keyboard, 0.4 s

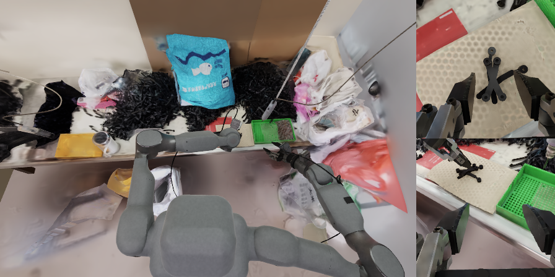R 339 1048 410, -47 59 65, 81 0 58, 59. L 174 1135 525, 20 86 46, 92 0 -39, 40. Camera 1203, 1 92 40, 100 -2 0

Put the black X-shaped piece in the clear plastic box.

L> f3 z2
